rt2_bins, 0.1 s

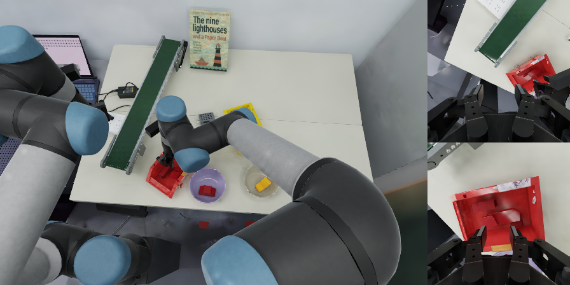R 323 125 114, -12 8 -99, 73 -66 -14, 36. L 311 313 340, -5 -5 -100, 46 -89 3, 48. Camera 31 -18 931, 41 1 -91, 5 -100 1

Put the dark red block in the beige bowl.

0 125 137 127 130 128 138 149 128 128 128 128 128 128 112
